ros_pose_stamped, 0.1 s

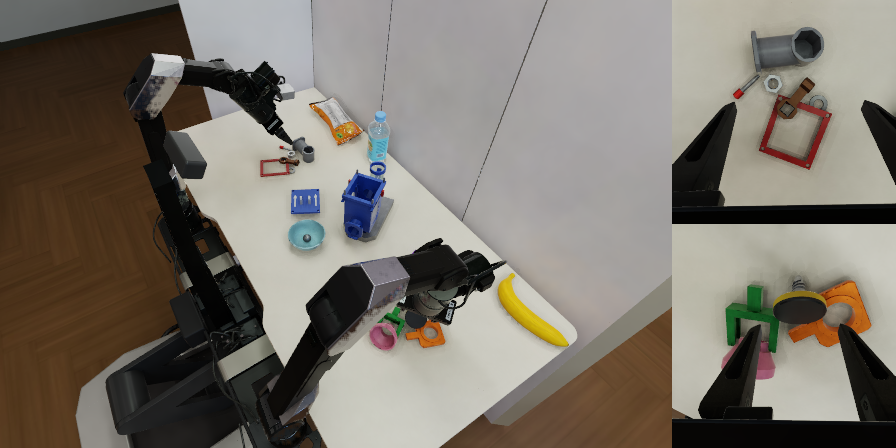R 339 -329 69, 12 20 -97, 60 -79 -9, 62. L 348 310 123, 53 -3 -85, -6 -100 0, 98. Camera -15 -563 831, 34 54 -77, 85 -53 0
right_pose: {position: {x: 0.3393, y: -0.3286, z: 0.0687}, orientation: {x: -0.943, y: -0.312, z: -0.089, w: 0.074}}
right_gripper: {position: 0.0622}
left_pose: {position: {x: 0.3477, y: 0.3096, z: 0.1228}, orientation: {x: 0.961, y: -0.026, z: 0.275, w: 0.009}}
left_gripper: {position: 0.0976}

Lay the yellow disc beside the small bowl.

right_pose: {position: {x: 0.3412, y: -0.3256, z: 0.0572}, orientation: {x: -0.942, y: -0.315, z: -0.084, w: 0.075}}
left_pose: {position: {x: 0.3477, y: 0.3097, z: 0.1228}, orientation: {x: 0.961, y: -0.027, z: 0.276, w: 0.008}}
